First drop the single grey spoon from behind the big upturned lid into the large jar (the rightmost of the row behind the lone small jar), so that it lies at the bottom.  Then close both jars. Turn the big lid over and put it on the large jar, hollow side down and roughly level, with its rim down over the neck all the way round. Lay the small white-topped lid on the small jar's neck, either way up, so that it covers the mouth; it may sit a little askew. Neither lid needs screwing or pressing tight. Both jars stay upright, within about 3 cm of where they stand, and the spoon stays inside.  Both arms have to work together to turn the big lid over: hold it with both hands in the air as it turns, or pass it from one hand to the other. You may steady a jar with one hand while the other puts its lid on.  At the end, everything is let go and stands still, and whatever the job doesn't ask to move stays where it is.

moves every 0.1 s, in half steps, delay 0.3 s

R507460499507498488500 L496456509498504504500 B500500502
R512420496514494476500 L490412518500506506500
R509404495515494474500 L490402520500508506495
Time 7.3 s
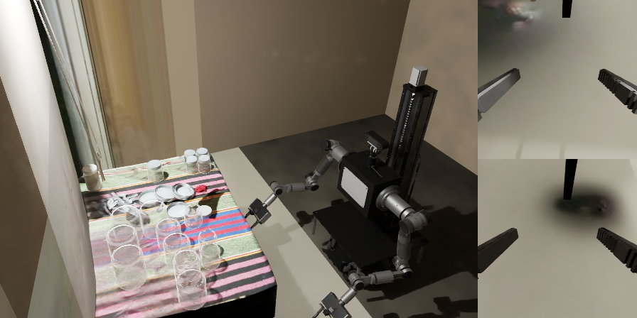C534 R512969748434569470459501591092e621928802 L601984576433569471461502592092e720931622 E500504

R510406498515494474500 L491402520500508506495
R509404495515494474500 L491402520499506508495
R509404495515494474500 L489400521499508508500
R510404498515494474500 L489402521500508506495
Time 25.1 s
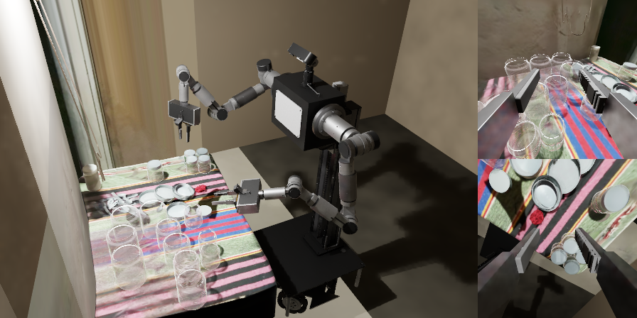C534 R435765681494599490418501557041e478742704 L475764570403520512512500599045e610787558 E500552

B518501501
B518501500
B518501501
B518501501
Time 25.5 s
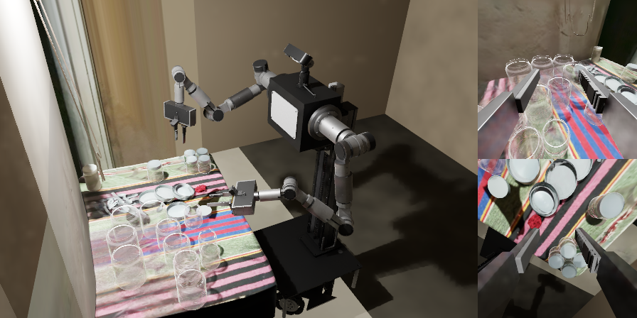C534 R430765678494599490418501557041e472742702 L470764567403520512512500599045e605787555 E500552

B518501501
B518501501
B518501501
B518501501
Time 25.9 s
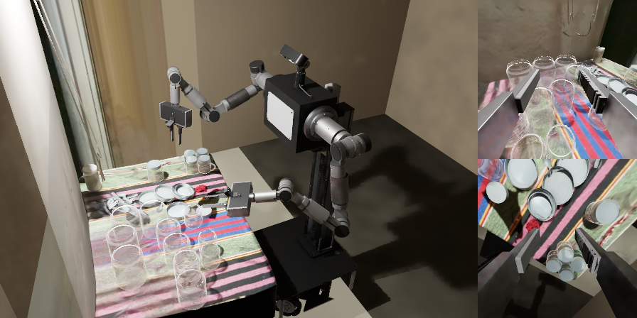C534 R425765676494599490418501557041e468742699 L466764565403520512512500599045e601787553 E500552

B519501501
B519501501
B519501501
B518501500
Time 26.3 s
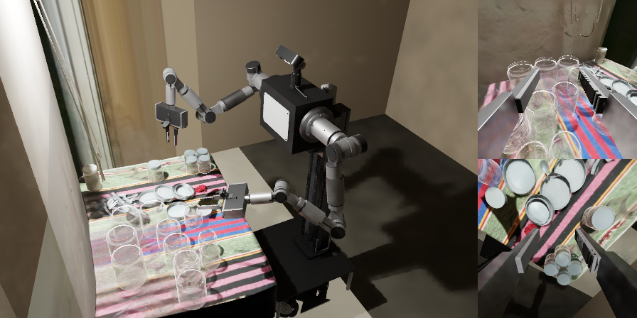C534 R421765673494599490418501557041e464742697 L462764563403520512512500599045e597787551 E500552

B518501501
B518501501
B518501501
B518501501
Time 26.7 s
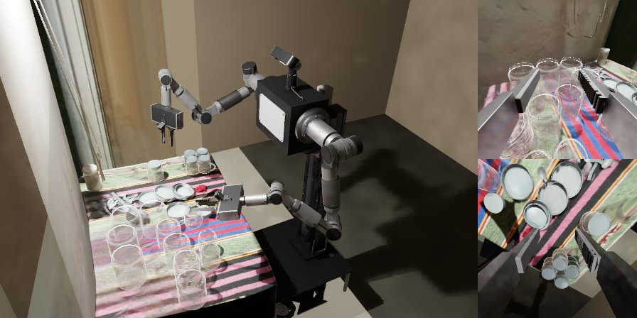C534 R416765671494599490418501557041e459742695 L458764560403520511512500599045e592787549 E500552

B518501501
B518501501
B518501500
B519501501
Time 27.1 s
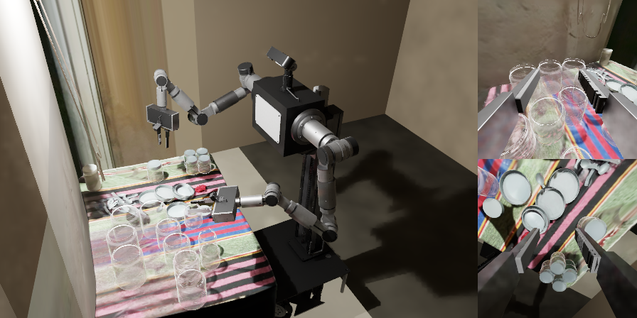C534 R412765669494599490418501557041e454742692 L453764558403520511511500599045e588787547 E500552

B519501501
B519501501
B518501501
B518501501
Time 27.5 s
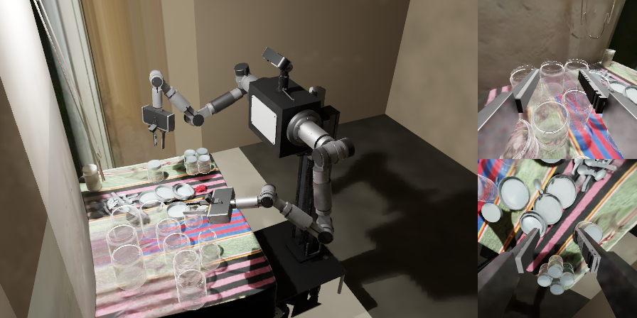C534 R407765666494599490418501557041e449742690 L448764555403520511511500599045e583787545 E500552

B518501501
B518501501
B518501501
B518501501
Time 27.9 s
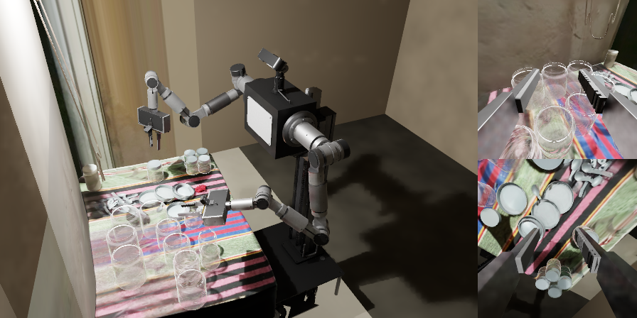C534 R403765664494599490417501556041e445742688 L444764553403520511511500599045e579787543 E500552

B518501501
B518501501
B514501500
B509501500
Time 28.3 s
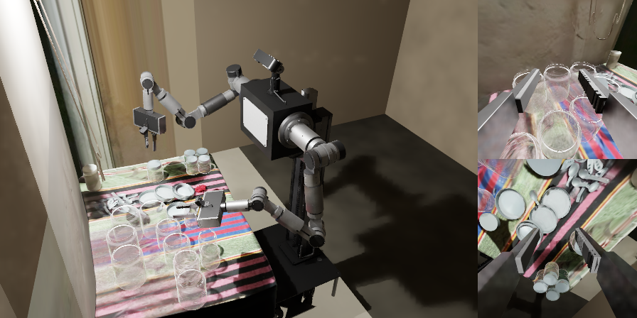C534 R398765661494599490417501556041e440742685 L440764550403520511511500599045e575787540 E500552

hold
hold
hold
hold
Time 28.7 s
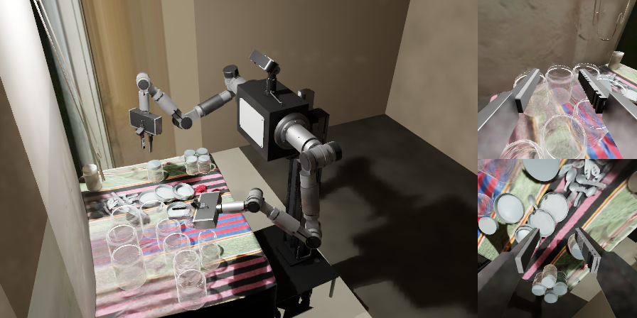C534 R395765660494599490417501556041e438742684 L437764549403520511511500599045e572787539 E500552

R500512491502498501500e506504496
R498548472506490501500e518518491
R503592448510480498500e534534485
R519626429511474496500e549544481
R536648417511472496500e558550481
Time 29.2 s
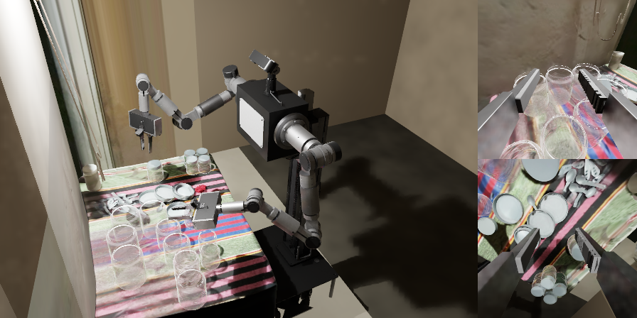C534 R394772655494600493415499552041e442745682 L437764549403520511511500599045e572787539 E500552

R554654415507470495500e561548483
R566642423503472495500e561542485
R564614437503478495500e550532489
R544568464502488496500e529516494
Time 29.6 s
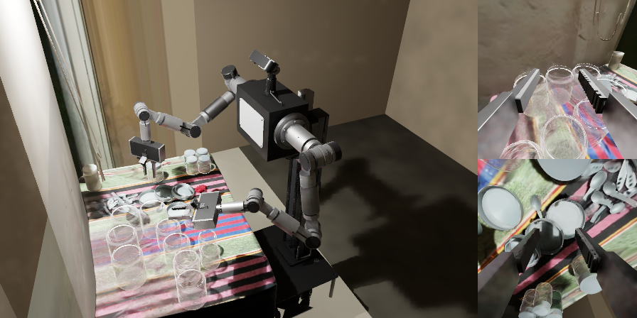C534 R403804638498600499406498533041e451754679 L437764549403520511511500599045e572787539 E500552

R518524486e512508499
R504504497
hold
hold
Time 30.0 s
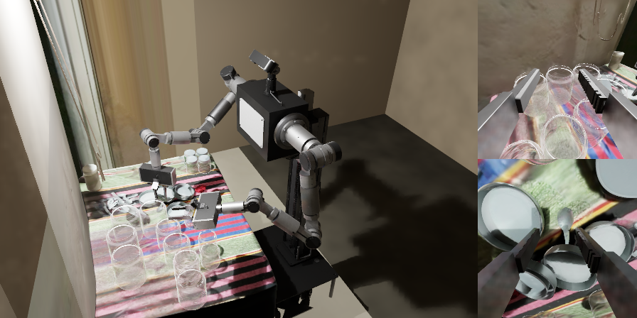C534 R411816631500600500403500525041e458758678 L437764549403520511511500599045e572787539 E500552

hold
R494514499500496500500e496500503
R481552498500488500500e488500510
R475576497500484500500e482500514
R483560498500488500500e486500511
R493524501e496500505
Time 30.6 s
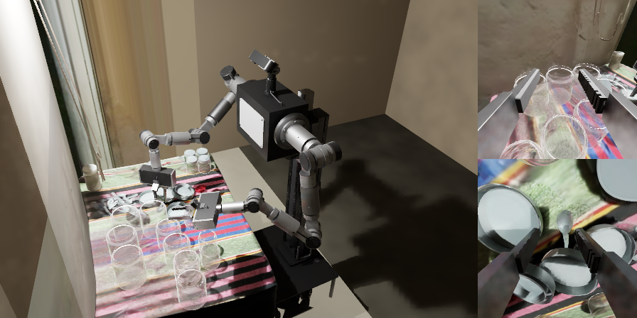C534 R408824630500600500402500519041e457758678 L437764549403520511511500599045e572787539 E500552

hold
hold
hold
hold
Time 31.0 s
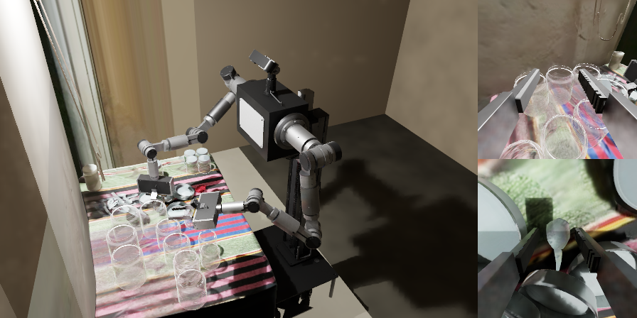C534 R407830631500600500401500515041e455758680 L437764549403520511511500599045e572787539 E500552

R501504498
R500506496
R499508497
R500508500
R499504502
R499504502
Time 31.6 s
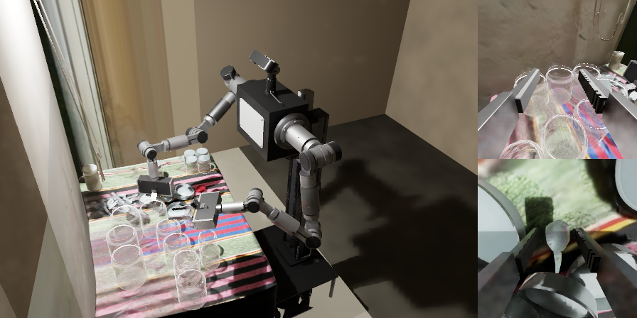C534 R407831630500600499401500515041e455758680 L437764549403520511511500599045e572787539 E500552

R500508500
R500506500
R500500500
hold
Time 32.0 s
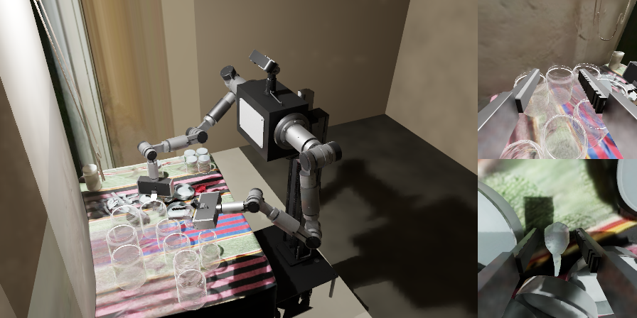C534 R406832630500600499401500515041e455758680 L437764549403520511511500599045e572787539 E500552

R500500500
R500496500
R499496502
hold
R502500501500500500477
R502500501500500500477
R500500500500500500486
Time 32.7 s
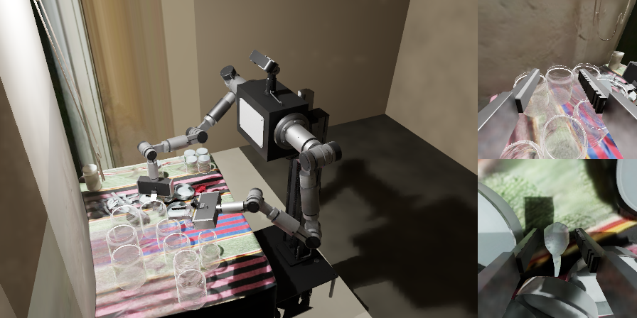C534 R406832630500600499401500515040e455758680 L437764549403520511511500599045e572787539 E500552

R500498500500500500491
R500498500500500500491
R500500500500500500491
R497492488493500501490
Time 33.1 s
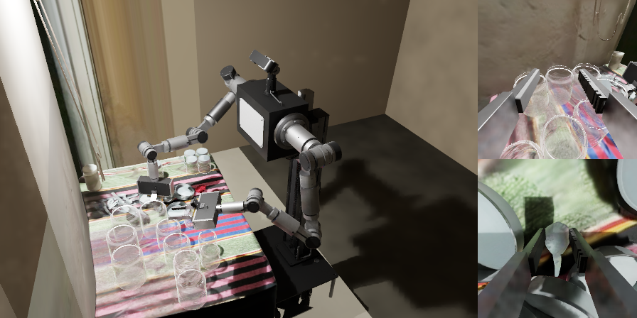C534 R406832630500600499401500515027e456759680 L437764549403520511511500599045e572787539 E500552

R495484473483500503490
R498472472476500504490
R498460477474500503490
R500434487471500504490
R500412496469500505490
R502406496472500502490
